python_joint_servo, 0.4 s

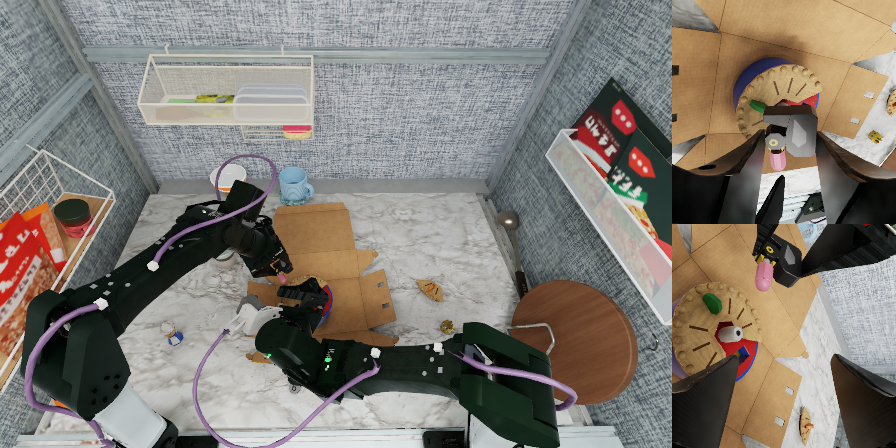R joints 72 100 57 15 53 -37, 270 40 166, 93 25 -27, 35 -42 84, 76. L joints -25 98 82 -46 5 -54, 352 99 163, 40 -27 -87, 38 -81 43, 40. Camera -76 -17 806, 65 -2 -76, -2 -100 1
right.servo_j([1.258, 1.743, 0.994, 0.268, 0.932, -0.652])
right.gripper.move(0.076)
left.servo_j([-0.438, 1.708, 1.439, -0.806, 0.080, -0.951])
left.gripper.move(0.040)

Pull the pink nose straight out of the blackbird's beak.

right.servo_j([1.300, 1.875, 0.868, 0.899, 0.975, -1.198])
left.servo_j([-0.449, 1.694, 1.479, -0.767, 0.109, -0.920])
left.gripper.move(0.000)
